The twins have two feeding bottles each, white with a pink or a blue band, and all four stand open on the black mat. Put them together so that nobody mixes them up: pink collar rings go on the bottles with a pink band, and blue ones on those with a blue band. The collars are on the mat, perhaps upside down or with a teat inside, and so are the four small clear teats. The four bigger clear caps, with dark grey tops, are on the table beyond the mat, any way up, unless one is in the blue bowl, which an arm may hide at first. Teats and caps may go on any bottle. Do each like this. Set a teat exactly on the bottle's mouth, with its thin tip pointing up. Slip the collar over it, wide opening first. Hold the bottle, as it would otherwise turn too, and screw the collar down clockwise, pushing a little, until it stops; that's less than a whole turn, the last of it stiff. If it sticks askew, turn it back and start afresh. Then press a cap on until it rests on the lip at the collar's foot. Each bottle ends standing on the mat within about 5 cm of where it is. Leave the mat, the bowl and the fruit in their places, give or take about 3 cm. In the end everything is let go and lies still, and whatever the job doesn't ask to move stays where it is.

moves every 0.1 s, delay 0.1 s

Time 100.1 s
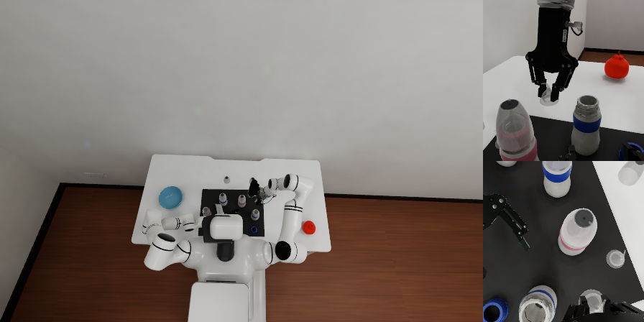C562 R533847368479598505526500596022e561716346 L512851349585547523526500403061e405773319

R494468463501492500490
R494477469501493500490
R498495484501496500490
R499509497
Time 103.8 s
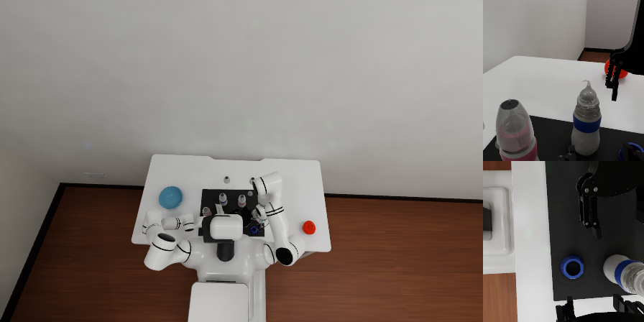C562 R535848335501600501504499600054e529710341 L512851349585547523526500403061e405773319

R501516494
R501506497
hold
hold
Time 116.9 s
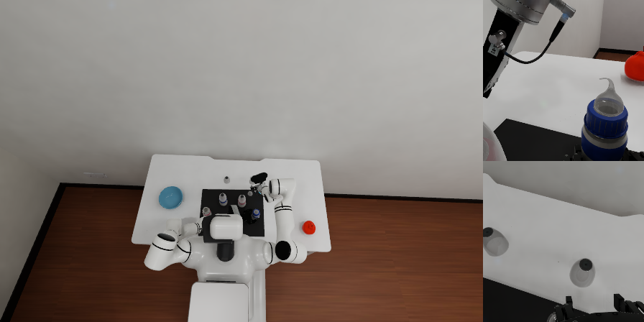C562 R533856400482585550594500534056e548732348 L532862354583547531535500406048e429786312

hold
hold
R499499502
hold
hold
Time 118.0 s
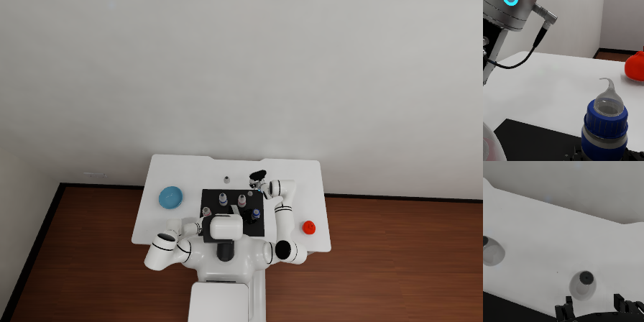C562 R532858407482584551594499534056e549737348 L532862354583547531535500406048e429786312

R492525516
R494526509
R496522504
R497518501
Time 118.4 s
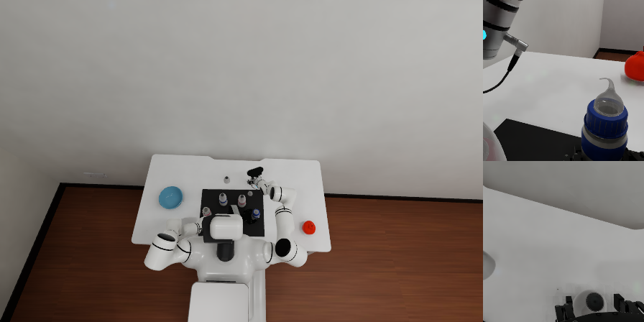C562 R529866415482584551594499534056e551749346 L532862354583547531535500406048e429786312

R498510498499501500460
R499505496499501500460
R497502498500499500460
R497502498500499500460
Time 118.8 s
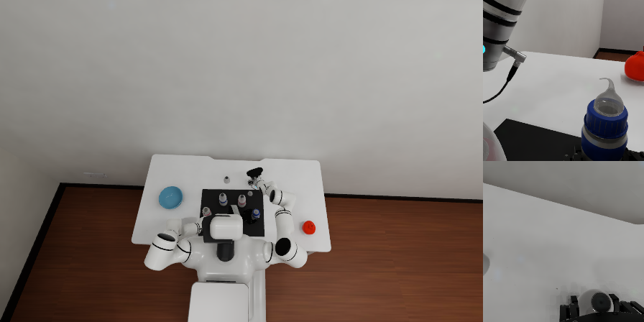C562 R529869415483585550594499533043e552754344 L532862354583547531535500406047e429786312

R498501498500500501460
R498501498500500500460
R499489497499499500490
R498477495499497500490
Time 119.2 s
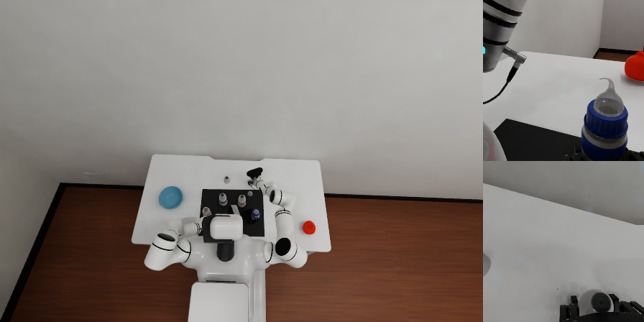C562 R528869414482585550594500534043e552752344 L532862354583547531535500406047e429786312

R503461490499490498490
R505453481497483496490
R506450471496477497490
R507449466496473497490
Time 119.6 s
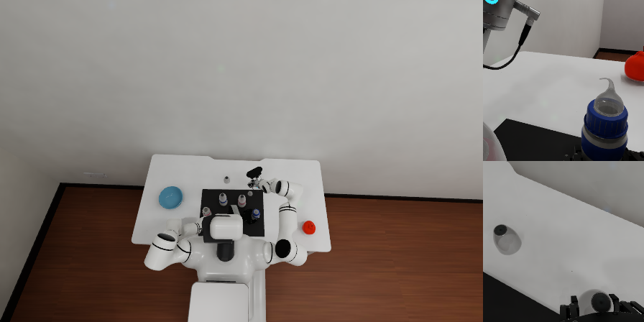C562 R527856404476588540585499552043e559736347 L532862354583547531535500406047e429786312

R513452462496473498490
R513453461496473499490
R514460455497472501490
R512465450498471502490
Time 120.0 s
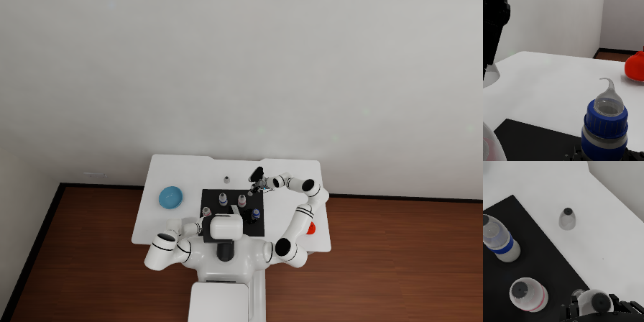C562 R527836387463590522554501584043e582724339 L532862354583547531535500406047e429786312

R511481442499470504490
R508491440501468506490
R508503442500472506490
R505508450501476507490
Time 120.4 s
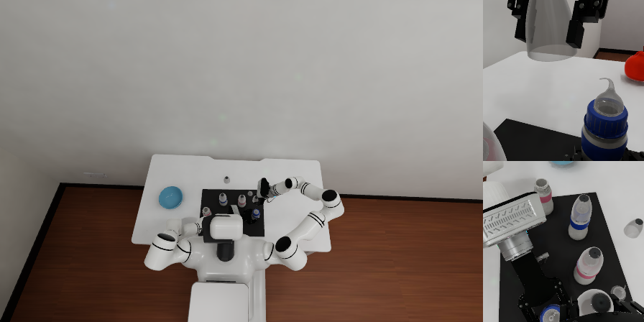C562 R529829364452587503508501600043e597725328 L532862354583547531535500406047e429786312

R503519469501486505490
R501530483499495502490
R499527495
R499520498
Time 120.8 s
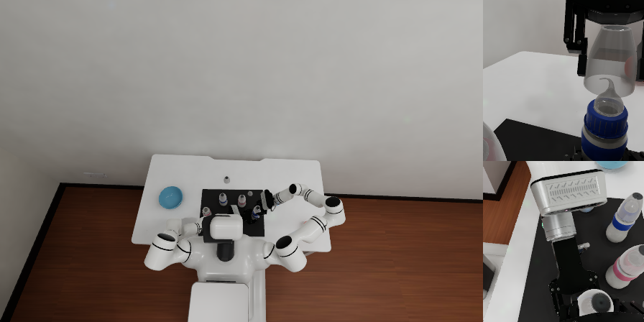C562 R530837353447585494489500599043e601733324 L532862354583547531535500406047e429786312

R499510501e500512498
R500504500e501507497
hold
hold
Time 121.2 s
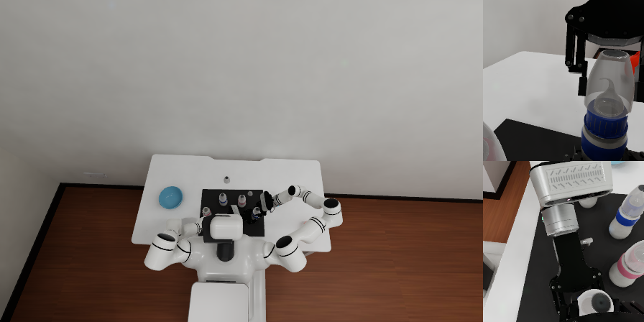C562 R530841353447585494489500599043e600737324 L532862354583547531535500406047e429786312

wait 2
R499501500
R498502500500500499490
R498504500
R499506500
R500506500
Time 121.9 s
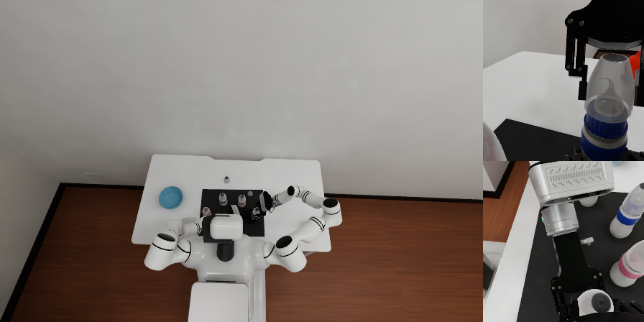C562 R530841353448585494489500599043e600737325 L532862354583547531535500406047e429786312

R501507501
R501508500
R501507500
R501507500
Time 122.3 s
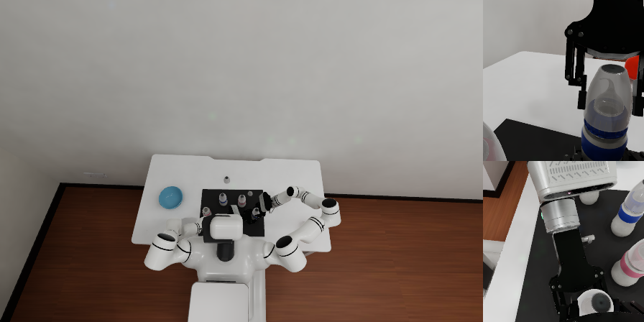C562 R529844353448585494489500599043e599739325 L532862354583547531535500406047e429786312

R501508500
R501508500
R501505500
R500500500
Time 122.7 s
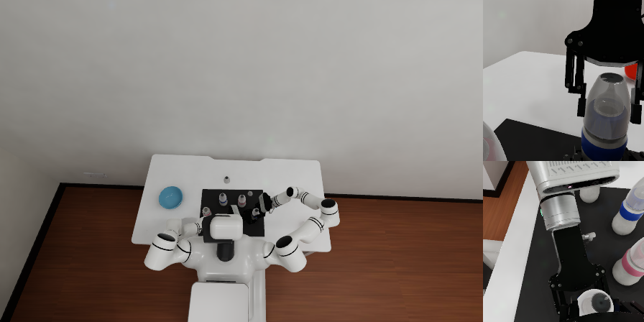C562 R529846353448585494489500599043e599741325 L532862354583547531535500406047e429786312

hold
hold
hold
hold
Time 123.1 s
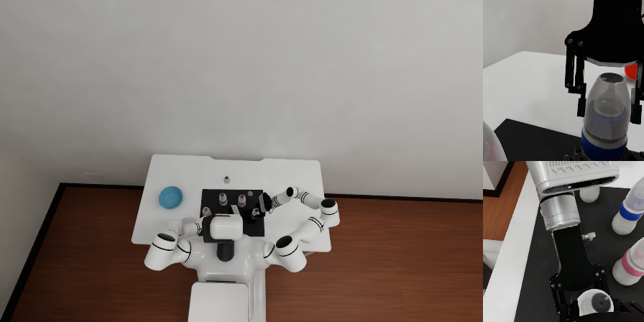C562 R529846353448585494489500599043e599741325 L532862354583547531535500406047e429786312

R500500500500500500514 L499501501500500500515
R500500500500500500513 L499501501500500500515
R500501500500500500512 L499501501500500500513
L504495500
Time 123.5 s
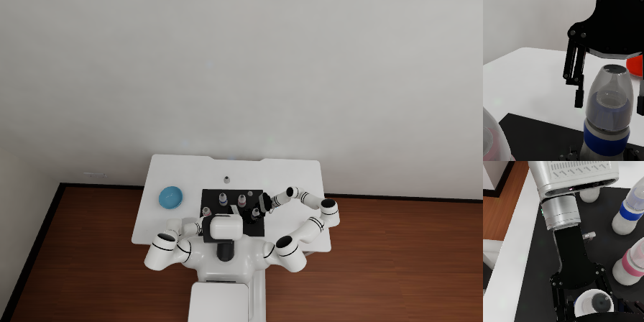C562 R529846353448585494489500599054e599741325 L531864355582548531535500406060e429786312

L504496500
L502497500
L502498500
R505493501 L491493496
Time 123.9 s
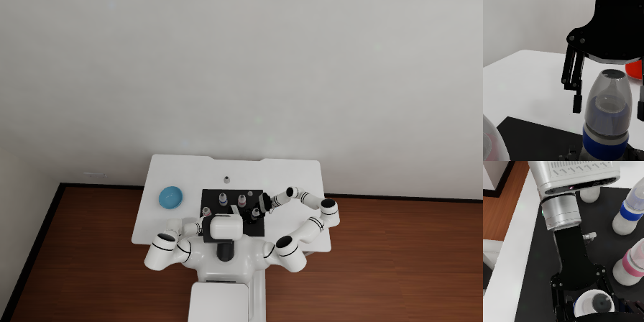C562 R529846353448585494489500599055e599740325 L532863354583547531535500406061e427786312

R508485501 L480488492
R513478504 L468489489497499502500
R515476505500502499500 L463490487494497504500
R519477512499506495500 L458493485484492508500
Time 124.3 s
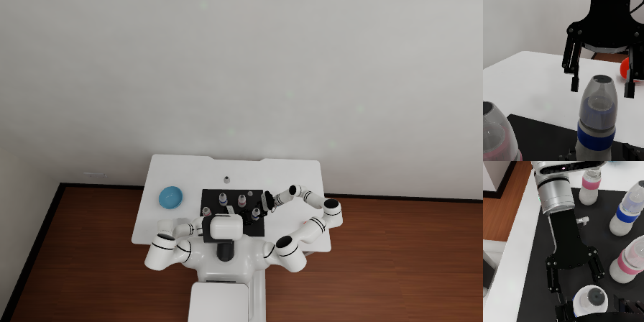C562 R533840353448585494489501599055e601736324 L524858351582548530536497407061e417784310

R521478517499509491500 L454497484476487512500
R521483528500515488495 L453497484475484515500
R521489534500519486495 L453499482475483516500
R509505537501519489494 L454499481476481516500
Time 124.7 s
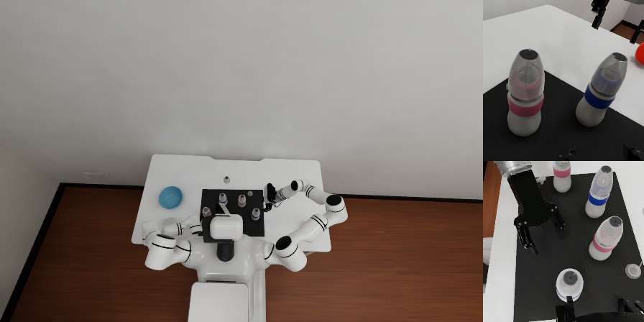C562 R541833361459591500510505599053e599726326 L506856345566571525555477420061e404779308

R496518537502519492500 L454498482477480516500
R485530530501517495495 L455497482479478516495
R479532527501514497500 L457497482482478517495
R480532523500514498495 L459496482484478518495
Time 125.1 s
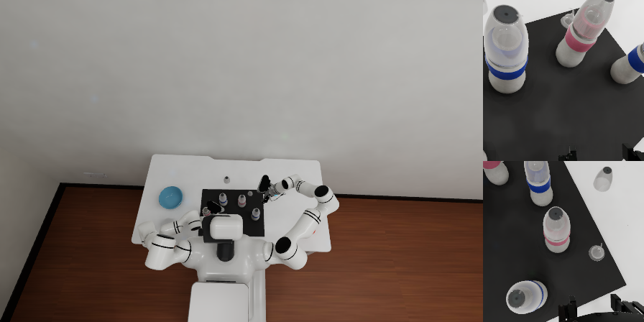C562 R541841375471595510539502592047e589725335 L487856337540591515583472451058e404779307

R481530521501513499500 L459496483485477519500
R484525517501510499500 L463496484488479518500
R486521513501508499500 L466496485490481516500
R490514509501505500500 L476497489494486512500
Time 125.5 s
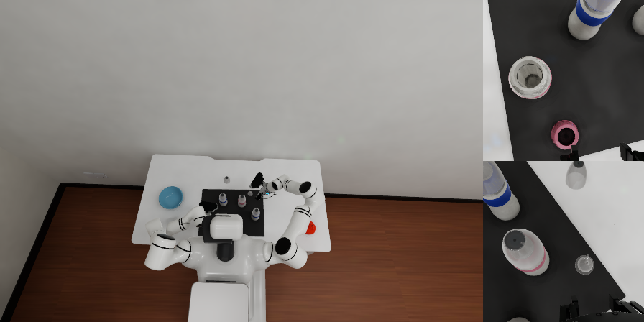C562 R535853383476596516556500583043e579733342 L470855331511599504599490487055e411782311

R493509505500502500500 L483498493496490509500e508498510
R498504503 L492499497498496504500e502497509
R498501500 L496500500
L498500501
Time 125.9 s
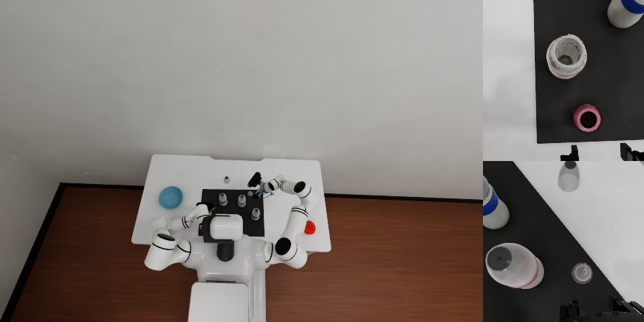C562 R533856386476596517558500581043e575736344 L464854328500600500600500499055e415782313

hold
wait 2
R493506504 L499508507
R486511509 L499515513
R481517509 L499521515
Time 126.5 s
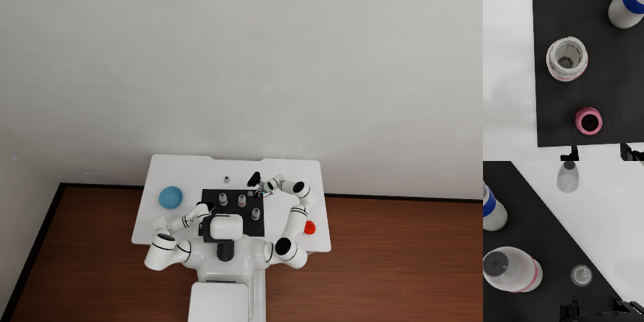C562 R531857388477596518559499581043e573738344 L464856330500600500600500498055e415782314

R481522509 L500524516
R485524505 L500524510
R489524501 L501523503e500498503
R494519498 L501517499e499498504
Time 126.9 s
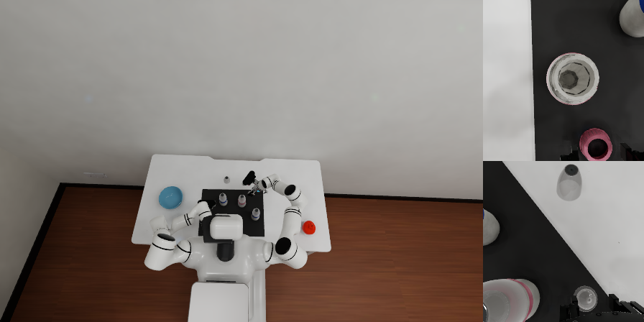C562 R525865392477596518558499581043e566748344 L464865335500600500600500499055e415782314

R496513498 L499512501
R498506499500501500460 L500506501501500500460
R499502499500501500460 L500502500500500500460
R500501500500500500470 L501500498500500500460
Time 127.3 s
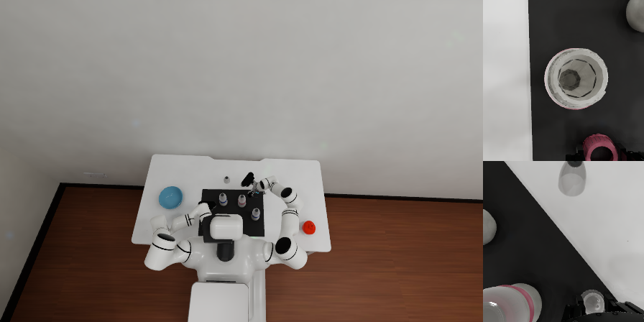C562 R524869392477596517560500580026e563753343 L463870335500600500600500498040e415781315

R500500500500500500479 L501500499500500500463
R500500500500500500479 L502500499500500500463
R500500500500500500479 L502500499500500500463
R500488500 L500492500
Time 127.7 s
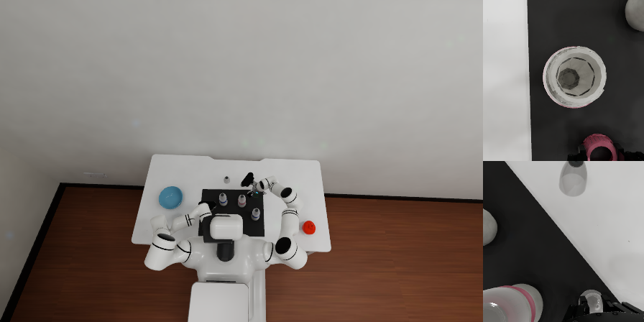C562 R524869392476596517559500580022e563752343 L464870335500600500600500498038e415781315

R499476500 L498484501
R491460503500497499490 L491477504
R484452502498496498490 L485474505
R474447499497495498490 L473474509e474483506
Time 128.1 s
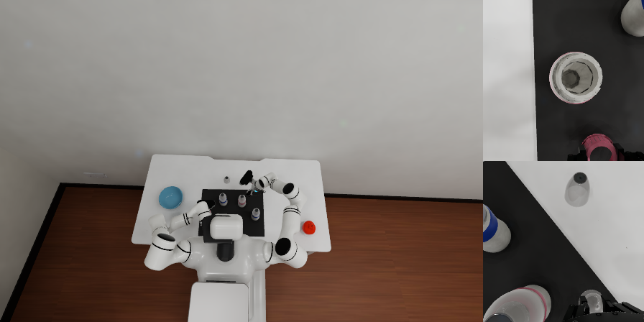C562 R521859390477596515558501581022e564743346 L462863335500600500600500498038e412779316

R470445497497495499490 L465475511e468479503
R464447494497494499490 L458476513
R463451490497494499490 L459477511
R455462482498493500490 L459478510
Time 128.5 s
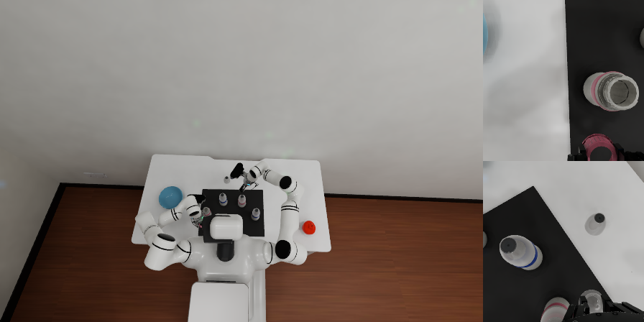C562 R508838388478597508552505585022e557728348 L449853340500600500600500498038e401772317

R451471477499493500490 L459478510
R448486468501492501490 L460478510
R447497464502491501490 L460478511
R449505463503490501490 L465480509
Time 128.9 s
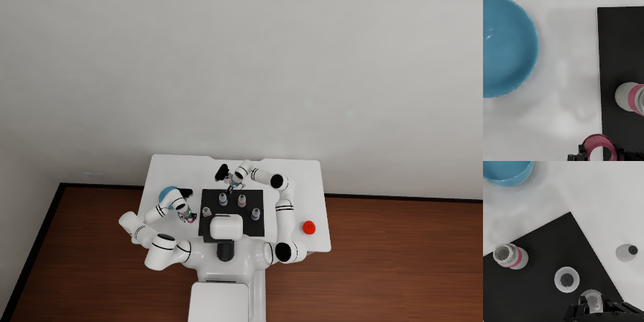C562 R488828379476597506544505589022e546721347 L433844344500600500600500497038e390763314

R448507464503491502490 L469483508
R449509462503491502490 L477488506
R449508463503491501490 L482491504
R457511468503492501490 L491495501
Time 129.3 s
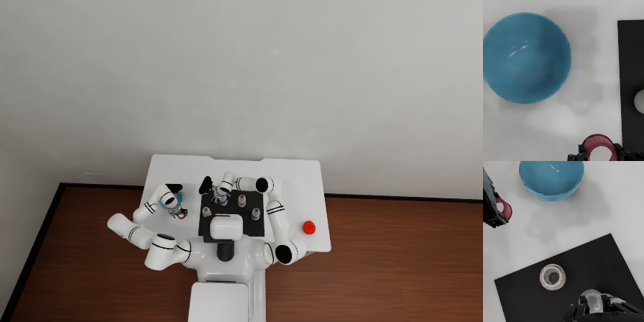C562 R467831365473596507534502594022e531720345 L422837348500600500600500498038e383756312

R464514475503494501490 L496498501
R482516487502497500490
R494516494
R501510501
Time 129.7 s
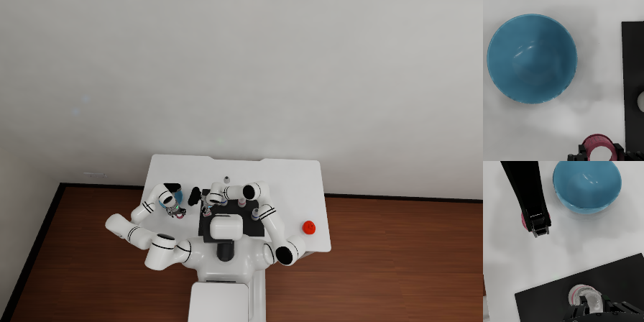C562 R455836357472596508528500596022e520723340 L420837348500600500600500498038e383755311

R500504500
hold
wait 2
R500506501
R499511502
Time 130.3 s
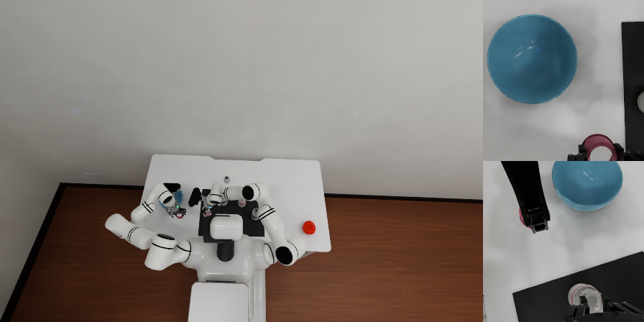C562 R456838357472596509528500596022e520725340 L420836348500600500600500498038e382754311

R500512501
R500509500
R500507500
R499506500
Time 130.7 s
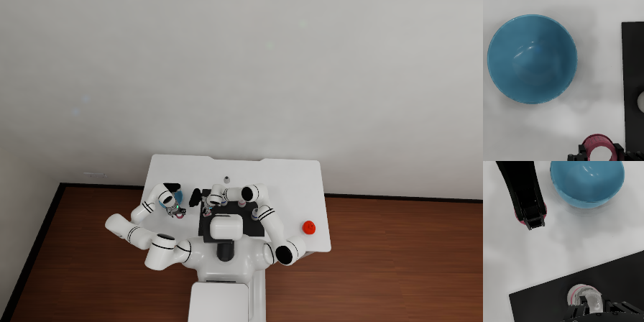C562 R455842357472596509528500596022e519728340 L420836348500600500600500498038e382754311

R500504500500500500518
R500501500500500500518
R500500500500500500515
hold
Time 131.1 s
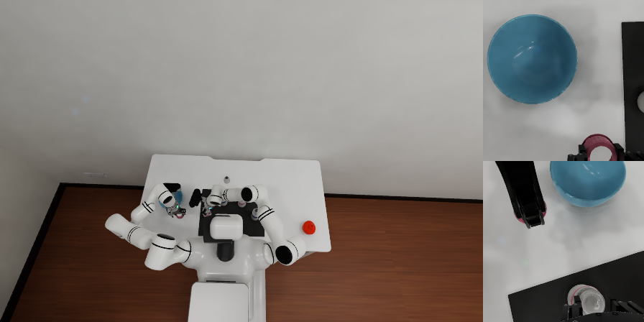C562 R455843357472596509528500596037e519729340 L420836348500600500600500498038e383754311

hold
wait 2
R500489500500499502500 L507498501500494500490
R501478500500499503500 L513497503500488500490
R505486502502498512507 L527494508500480499490
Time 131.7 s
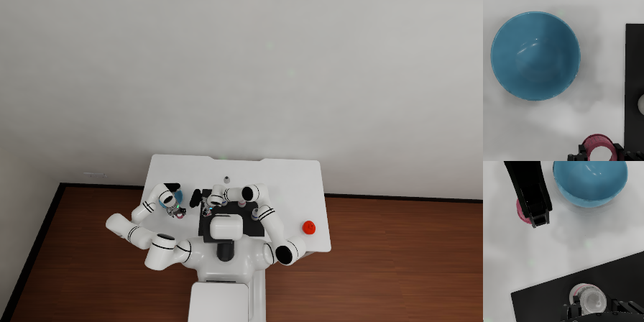C562 R456841357471595508527500596038e520728341 L422836348499600500600501506038e384755313

R509501502503496521507 L535492511500473499490
R515515495502494521511 L543491514501470500490
R505507499502496515508 L527495508501482500490
R501509499503497518505 L530494508501482499490
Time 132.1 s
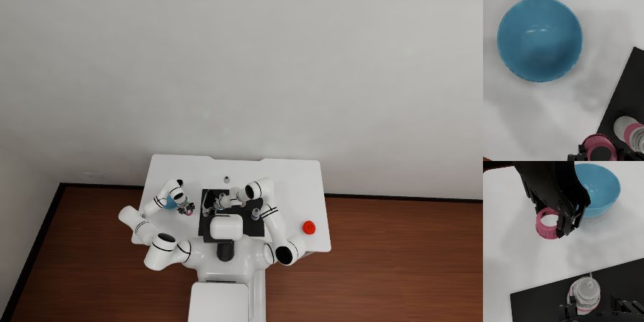C562 R460843357449586509522502597049e524724342 L434833352500600500590500543038e393760322

R508517498504497523508 L534492509500471500490
R516526493502497524507 L543491512500471499490
R513523494502498523508 L534493510500476500490
R513522494503498522500 L529494508500481500490e524497519
